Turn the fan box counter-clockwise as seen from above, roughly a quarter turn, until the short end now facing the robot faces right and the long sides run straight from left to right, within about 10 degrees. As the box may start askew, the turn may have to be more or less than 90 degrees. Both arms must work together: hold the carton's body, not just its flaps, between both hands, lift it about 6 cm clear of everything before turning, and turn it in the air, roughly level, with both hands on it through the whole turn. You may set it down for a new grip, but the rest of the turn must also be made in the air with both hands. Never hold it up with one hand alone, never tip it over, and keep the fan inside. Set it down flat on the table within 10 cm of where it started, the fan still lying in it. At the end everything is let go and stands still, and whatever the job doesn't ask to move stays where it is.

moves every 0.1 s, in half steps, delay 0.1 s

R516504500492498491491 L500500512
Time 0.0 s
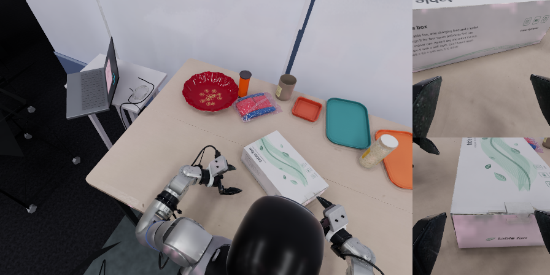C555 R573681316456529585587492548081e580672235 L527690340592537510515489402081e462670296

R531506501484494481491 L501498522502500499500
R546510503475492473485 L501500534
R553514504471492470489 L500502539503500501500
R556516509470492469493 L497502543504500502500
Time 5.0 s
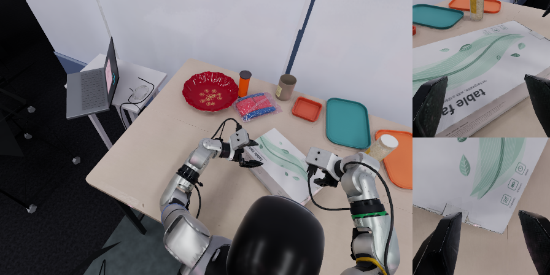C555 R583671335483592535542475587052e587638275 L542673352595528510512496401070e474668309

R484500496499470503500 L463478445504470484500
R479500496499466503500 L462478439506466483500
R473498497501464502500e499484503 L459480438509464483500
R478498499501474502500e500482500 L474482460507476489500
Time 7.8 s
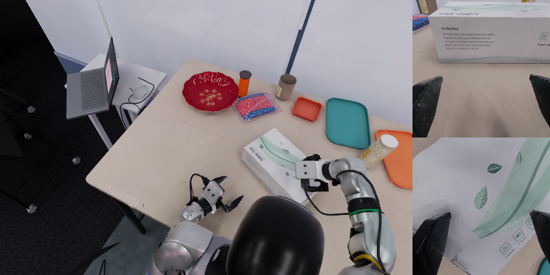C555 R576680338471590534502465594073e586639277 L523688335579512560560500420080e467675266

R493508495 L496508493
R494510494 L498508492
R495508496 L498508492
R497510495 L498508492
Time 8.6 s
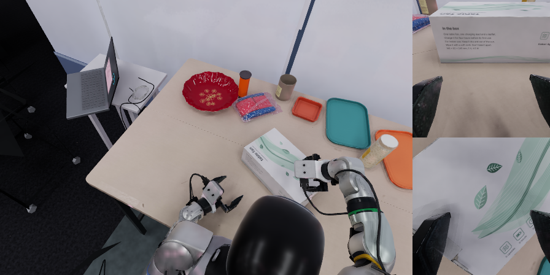C555 R575680338472590534503466594073e586639277 L523689334579513560560500420080e467675267

R500508496
R500506496
R515490494497512499491 L505500525497510506500
R532476488496522498491 L509502548494520513500
R557472483496530498491 L510504568489526518500
R571468486501532497495 L505508571488526519500
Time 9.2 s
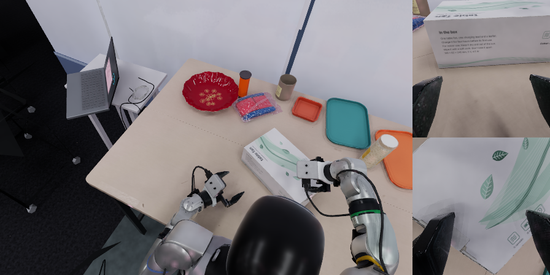C555 R581680335477592532512470595063e587638275 L525689341585519550550503414080e466676276

R556472493503524498500 L501510557487520514500
R558488496503526498500 L502510559487520514500
R565502497503532498500 L507506568487526517500
R555502498503526498500 L502504555491518512500
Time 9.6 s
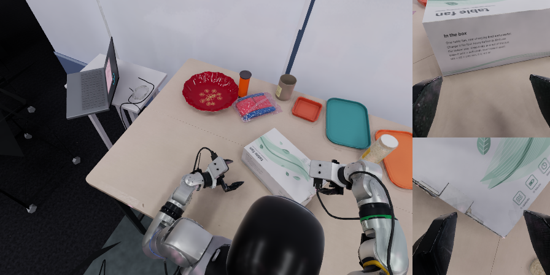C555 R590679333483593534526471592061e589637273 L528689352589530533534503406080e467674293

R547514498502524496500 L505508541488516512500
R542522501502524496500 L513504539491518512500
R543528503501526495500 L517496545494520513500
R528514504504518495500 L504504530496510509500
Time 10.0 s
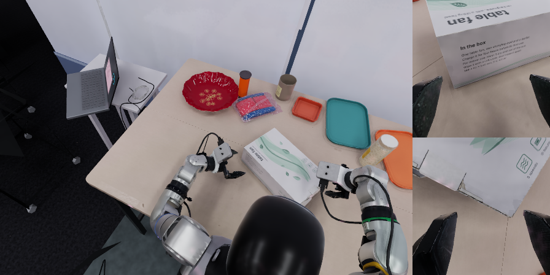C555 R597684333489593535538472588061e589639272 L531690358590538519522499402080e471670305

R522512506504514495500 L502502520497508506500
R517512506502512496500 L506494518499508505500
R516512507502510496500 L509490520500508504500
R515510505502510496500 L507492519500504504500
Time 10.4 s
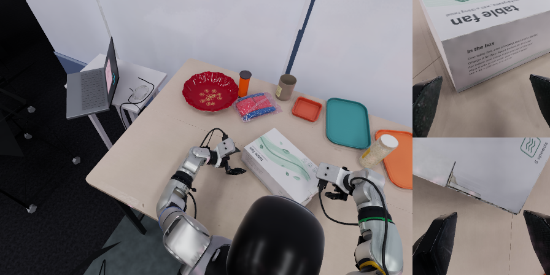C555 R598688333492593535543472586061e588641273 L533692360590542512515496401080e475668311

R515508503502508496500 L506490518502504503500
R515508505502508496500 L506488518502504503500
R513508506502508496500 L507486519504504502500
R513508506502508496500 L507486519504504502500
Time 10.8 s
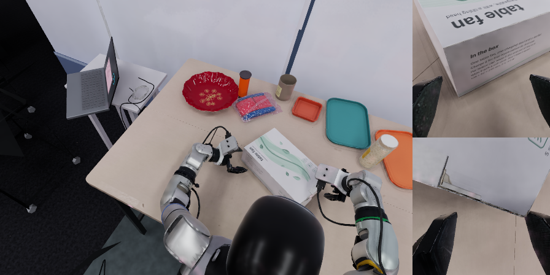C555 R599691333494593535546472584061e587642274 L534692361589545508512495401080e477666314

R514502504502506496500 L505486516
R511496503502504496500 L501488513
R511492503 L500486512
R509492504 L500482512
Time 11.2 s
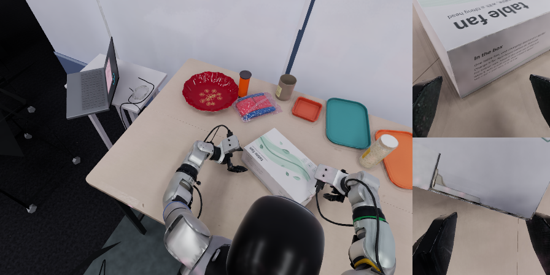C555 R600692333495594535548472583061e587643274 L534693361588546507510495401080e479665315

R508492502 L503482512
R506492503 L503482512
R506492503 L502484511
R505494501 L500492507
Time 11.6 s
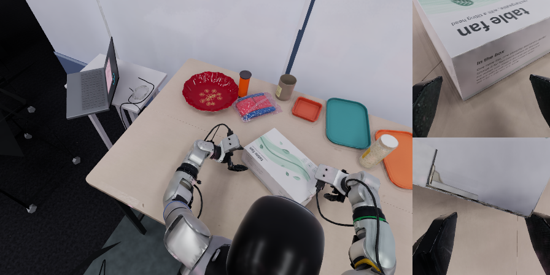C555 R600692333496594535548471583061e587643274 L535692362589545508510497401080e479665315

R504494502 L499494505
R502494503 L499496503
R499496503
R501496502
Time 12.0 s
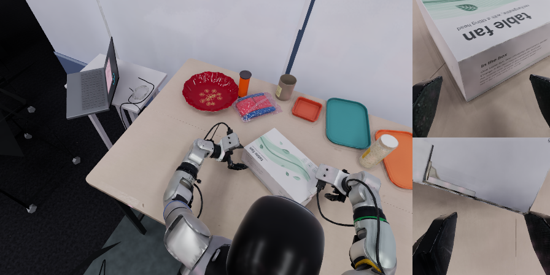C555 R601692334496593536548470583061e587643274 L534691363589545508511497401080e479664316

hold
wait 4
R485502514504500500500 L523502503
R468502525506500499500 L545504506502500499500
R455502531507494500500 L548506500501502497500
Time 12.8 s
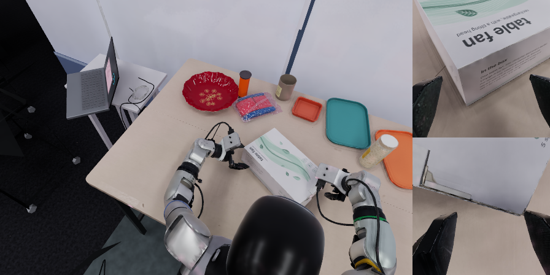C555 R599691335497593538548468582061e587643275 L538690363590544508510498401080e480664316

R446500527505488504500 L539508487499508498500
R451496524504488507493 L530502480498510497494
R443494526505484509493 L534500471497514495494
R435492515505484509500 L528498461498516492495
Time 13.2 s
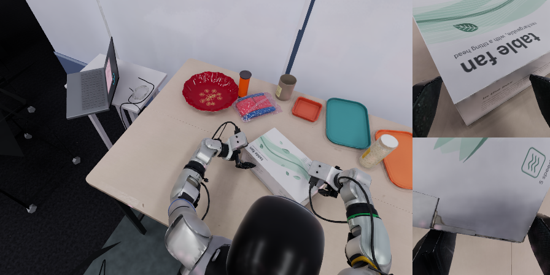C555 R596692337497592538548468582056e586643275 L541691364589544509511498401079e483665317

R424490505508482509500 L520494451497518490505
R414490488508484509500 L508494438497518490500
R409494475506486510500 L499494431494518490500
R406494467503488510500 L496492426496520489500
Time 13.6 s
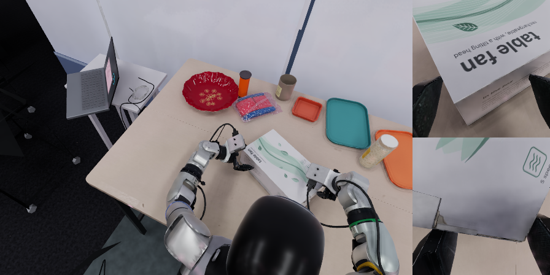C555 R593692333499592538548467581056e589643271 L538691360590543509510500400078e479666314

R408492466504488511500 L494492427496520489500
R416492471504486511500 L497492432496520489500
R422492478506486510500 L503490438493518488500
R447496489504490507505 L504494459495512491514
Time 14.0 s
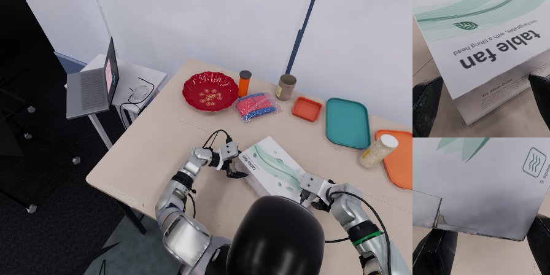C555 R587692325500592538550467580056e592644265 L533691354591542507508500400077e473668309

R467498496504492507505 L504494475494508494500
R481500499501496506500 L503498485495506496500
R488502500 L504500486496506498500
R494502497498500508500 L498500489
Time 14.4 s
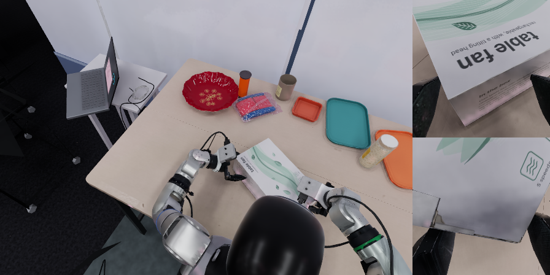C555 R586691323499592538550467580060e593644264 L532691353591542506507499400081e471669308

R497500495494500510500 L495500491496504498500
R502500492494502513500 L492498493499502498500
R507500492493502511500 L489498497499498498500
R507500492494504510500 L489498502
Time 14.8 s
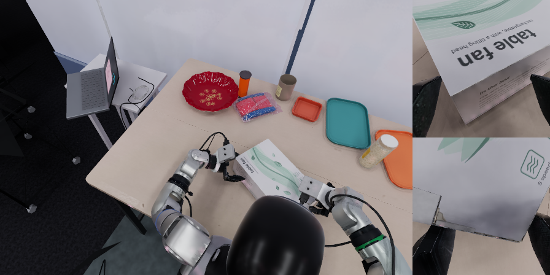C555 R586691322495593536551472581060e593643264 L531691352591542504506499400081e471669308

R499498491488502519500 L492498502
R493496492482502529500 L494498501
R494496497486500524500 L496500500
R492500498493500516500
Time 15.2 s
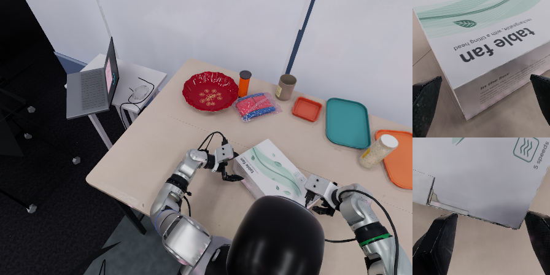C555 R587691321485595528555484582060e593642264 L530690352591542505506499400081e470668307

R492502498498500508500
R491502501
R491502501
R491502501
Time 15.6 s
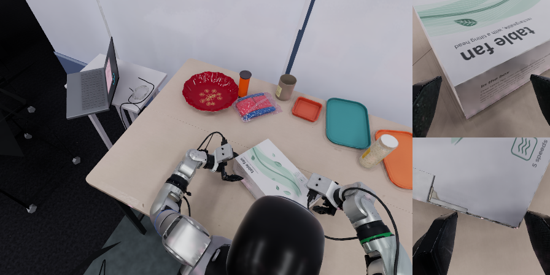C555 R587690321483595528556486582060e593642265 L530690352591541505506499400081e470668307

R493502500
R496502498
R499502498
hold
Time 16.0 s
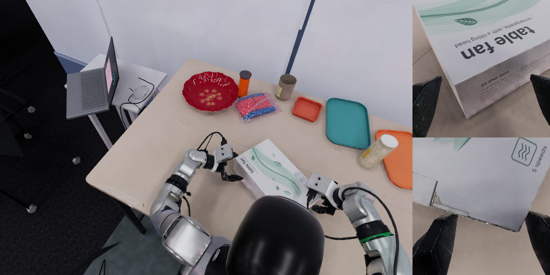C555 R586690321482594528556487582060e593642265 L530691352591541505507498400081e470668307

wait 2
R483500510503496501500 L516500495499504498500
R465500520504492502500 L532502491498508497500
R462498522503490505500 L535500484498510497500
R464492521505488504500 L530500476498514497500
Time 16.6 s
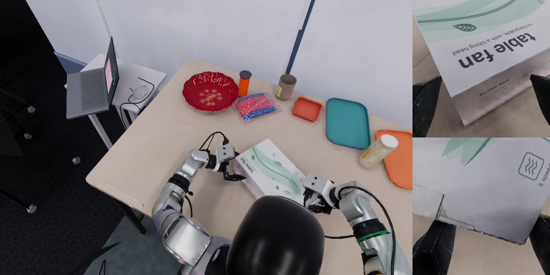C555 R583691322480594527555488583060e592643266 L532690353592540506507498400081e472669308

R456488523507484505500 L534498464497518495500
R446484527510480506500 L539494456495522491500
R436482533512476509490 L543490451497526490490
R426478536513472511490 L551488445496528489490
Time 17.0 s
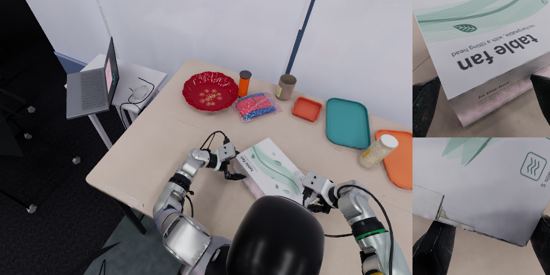C555 R583691323480594526556489582060e592643267 L532691354591540507508498400081e472669308

R425470539515470510492 L553478444496530486491
R424462540518470511492 L557466443499532482491
R426442536517470509492 L554446441497532483491
R427424533517470509490 L551428440497532483490
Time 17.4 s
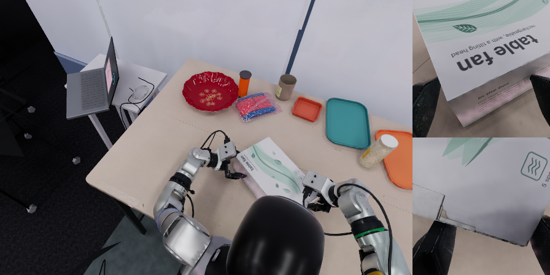C555 R583690324480594526555489582060e591642268 L532690354591542507509498400080e472668309

R433406528514472508490 L551400436498534480490
R438400520511476507490 L551380436500536477490
R438406517510476508490 L551380436500536477490
R439414515507476508490 L547390433499536478490
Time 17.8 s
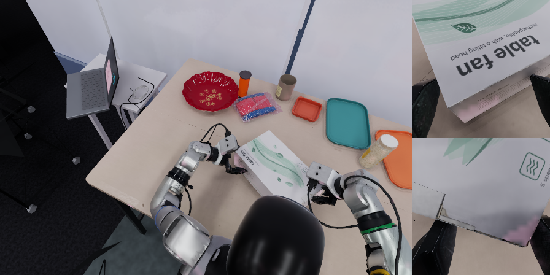C555 R583676325481594528554486583059e592636268 L532679355590543507509497400080e470665311

R437440516507472508490 L542416425499532478490
R437462518508466509490 L536436419499526475490
R434476522508456509490 L530450404501516469490
R433478528508446509490 L523450396503508466490
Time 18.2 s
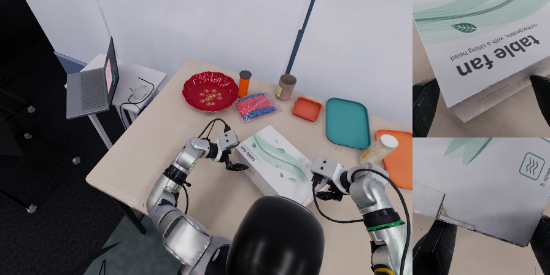C555 R583671324478594527550487586059e591633269 L531674352590542512515496401080e467665308

R430478531510440508490 L521446388505502465490
R427476533512436509504 L521442386509500464490
R422476534512438509500e472484539 L526440385511498463490
R421478535511438510500e465482543 L527438387514498464490
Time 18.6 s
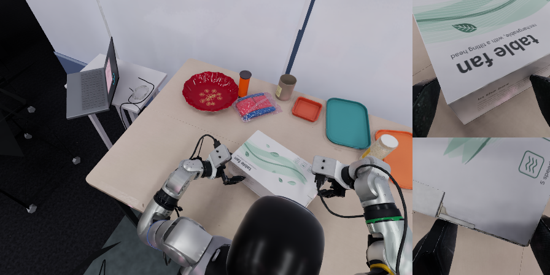C555 R582670327473594522529487595058e589632272 L525675342588535533537496407080e462671293

R420482530509444511500 L534438399513504467490
R422486525508452514500 L537440409514510469490
R424504521508464514500 L546460429513520471490
R424526521508470514500 L550480443514528473490e501500469
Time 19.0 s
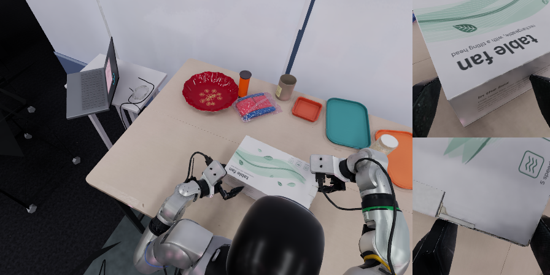C555 R580670329470594517514486598058e587632276 L522675335583530548551496414080e462674278

R424550521509474516500 L556504453514532476490e504502479
R422564520508476514500 L555520456512530477490
R421554519508474514500 L557514455512530477490
R419542520508474514500 L557504455512530477490
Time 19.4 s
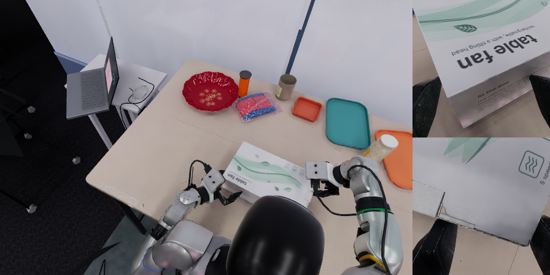C555 R580682329469593518514486598058e586637276 L522686335582529549552497414079e462674273

R427534517508476514500 L552496458511528480490
R434532511504480511500 L546492459508526482490
R452522505502484508500e492504510 L534486464508522486490
R464516502502486503500e494498506 L526490469504516491490
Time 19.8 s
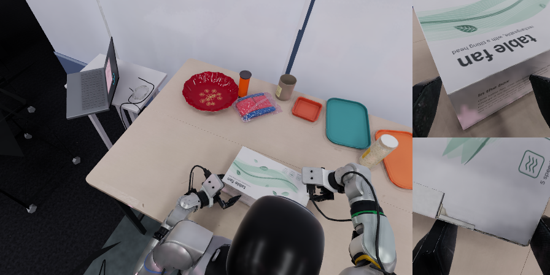C555 R581689329470594518515486598058e586640276 L522690335583526549551499414079e463674271

R472512500500488504500 L521492472500512493490
R479506500502490503518 L517494478501510495514
R485502502501494502518 L513496483500508496500
R488500500501496502511 L510498485501506497500
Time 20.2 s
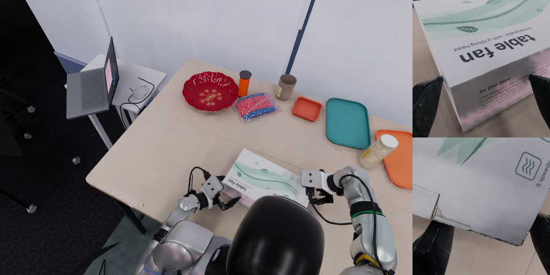C555 R581691328470594517513486598073e586640276 L522691334584526548550498413081e464674270

R497500499500498500500 L507498489
R502502499500500500500 L504500491500504500500
R506502499499502498500 L503502489500502500500
R512504497498504497500 L499504491
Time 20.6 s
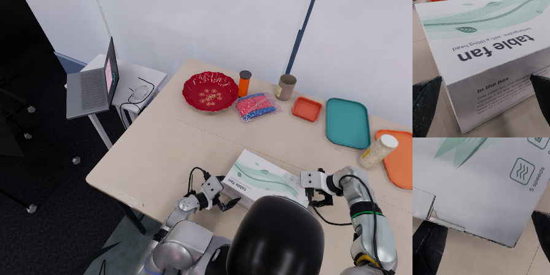C555 R581691328470594517513486598074e586640276 L522690334584525548549499413081e464674270

R514504496 L500504493498500501500
R512502497 L500504493
R508502498 L500504493
R505502497 L502502492
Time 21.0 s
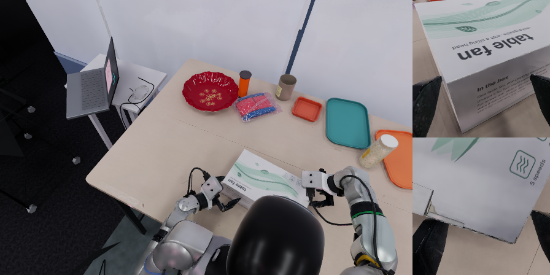C555 R582691328471594517514486598074e586640276 L522690333584525547549498413081e464674270

R505502497 L503504494
R504500500 L503504494
L503504494
L501502495
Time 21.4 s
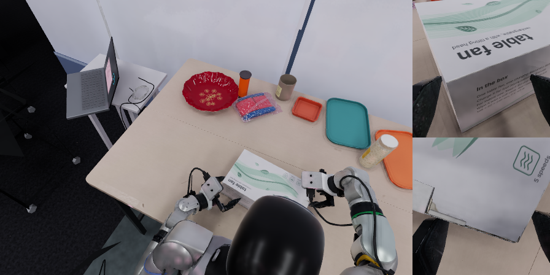C555 R582691328471594517515487598074e586640276 L522691333584525548550498413081e464674270

L502502496
L502500496
L502502496
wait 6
R504498500 L495498499
R511496498 L488496495
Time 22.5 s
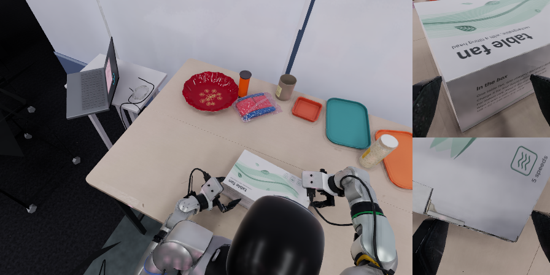C555 R583691328472594517514487598074e587639275 L522691333584525547549498413081e463673269

R536474479501514502506 L454472504500502500500
R560452460502528503506 L420444514502504499500
R565436448503536505500 L408424537
R552434451504534507500 L414420548504500495500
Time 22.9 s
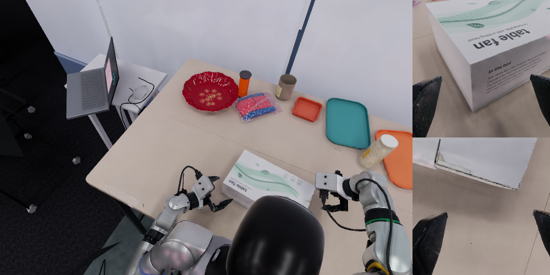C555 R594684322475594522529486595080e591636269 L511685333586528543546498411081e458670270

R527458470501520506500 L444444539
R505482488500508504500 L468472525502496496500
R493498500 L486488513
R496498500 L490492511
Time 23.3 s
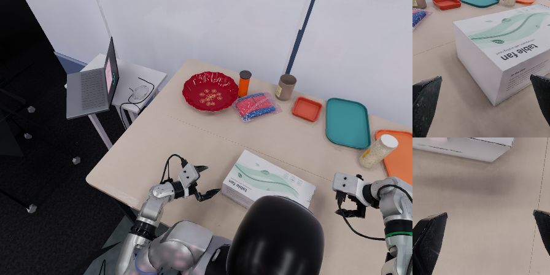C555 R597679318475594525538486592080e594633263 L505679337587526542544497410081e454667272

L492490510
L492492510
L495494507
L497496506
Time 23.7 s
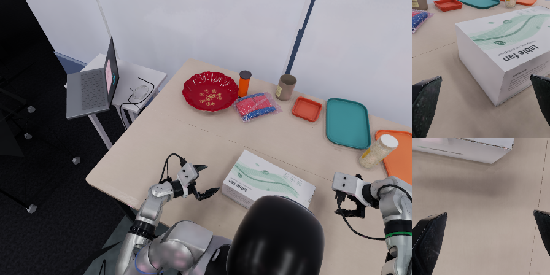C555 R597679318475593525538486591080e594633263 L505679337587525543545498411081e454667273

L498498504
hold
hold
hold
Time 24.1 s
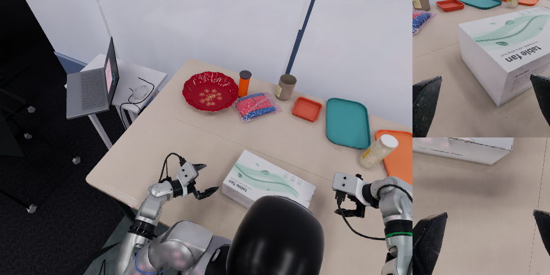C555 R597679318475593525538486591080e594633263 L504678338586525544546498411081e454667273

hold
hold
hold
hold
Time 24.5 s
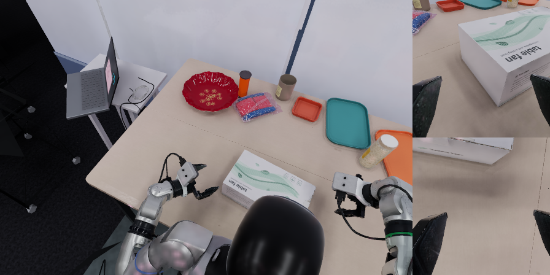C555 R597679318475593525538486591080e594633263 L504678338586525544546498411081e454667273

hold
hold
hold
hold
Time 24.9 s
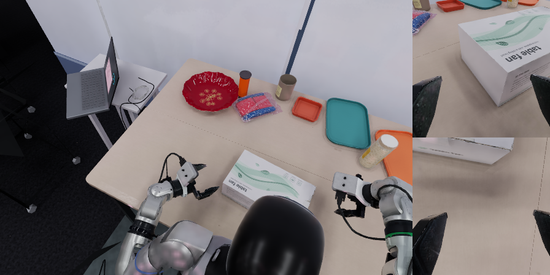C555 R597679318475593525538486591080e594633263 L504678338586525544546498411081e454667273

hold
hold
hold
